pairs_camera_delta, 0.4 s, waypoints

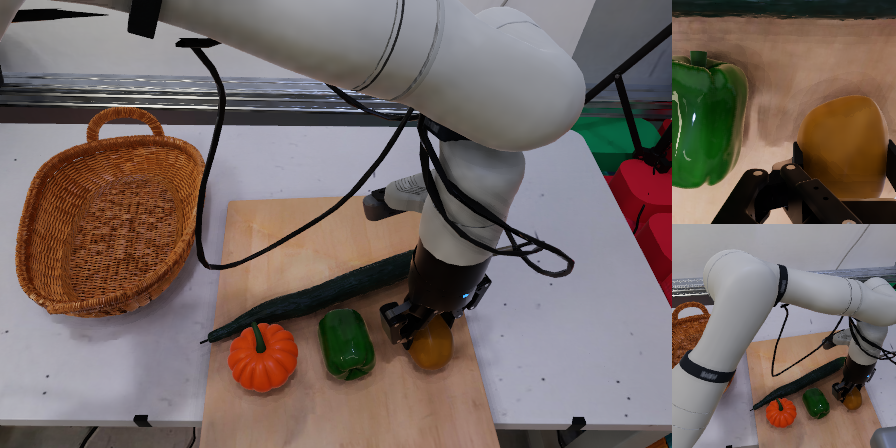R 118 142 630, -1 65 76, 91 -32 28, 60. Camera 627, 1 -65 -76

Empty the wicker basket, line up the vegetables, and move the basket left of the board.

position x=+0 y=+7 z=+5 rotation rx=-0.1 ry=+0.3 rz=+0.5 grip=-40
